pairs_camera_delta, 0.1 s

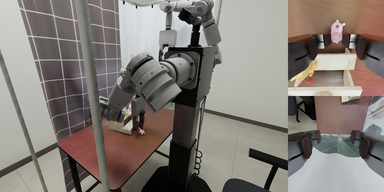R 208 -310 1316, -2 95 31, -80 -20 56, 101. L -40 266 1091, 0 94 35, -45 31 -84, 30. Camera 651, 0 -94 -34

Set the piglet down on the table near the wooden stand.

R: position x=+0 y=+0 z=+0 rotation rx=+0.0 ry=+0.0 rz=-0.1 | L: position x=+0 y=+3 z=+1 rotation rx=-0.3 ry=-0.9 rz=+0.0 grip=-1
